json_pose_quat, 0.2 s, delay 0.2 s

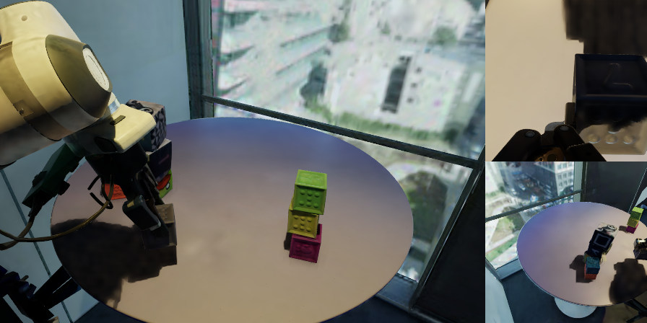R 412 -73 97, 26 -24 -94, 66 76 -1, 55. Camera 162 -406 439, 73 48 -49, 56 -83 3
{"arm": {"position": [0.412, -0.073, 0.097], "rotation": [0.164, 0.343, 0.922, -0.067], "gripper": 0.055}}

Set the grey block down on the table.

{"arm": {"position": [0.440, -0.096, 0.045], "rotation": [0.161, 0.347, 0.922, -0.061], "gripper": 0.015}}
